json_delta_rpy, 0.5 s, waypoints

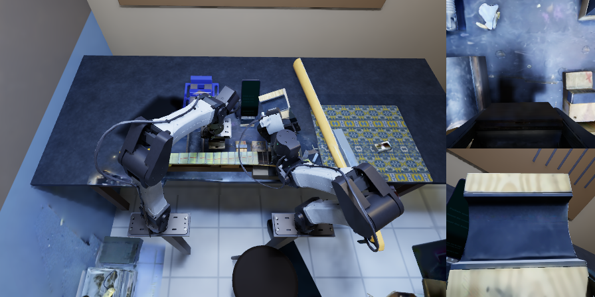R 342 -162 190, 100 -7 -7, -2 -86 51, 86. L 314 53 103, 26 -3 -97, -2 -100 3, 60. Camera -178 38 873, 49 -1 -87, 0 -100 1

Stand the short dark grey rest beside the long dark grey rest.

{"right": {"position": {"x": 1.6, "y": 0.9, "z": 4.0}, "rotation": {"roll": 0.5, "pitch": -1.4, "yaw": -1.0}, "grip": 0.68}, "left": {"position": {"x": 4.7, "y": 4.4, "z": -11.7}, "rotation": {"roll": 1.3, "pitch": -1.7, "yaw": 0.8}, "grip": 0.42}}
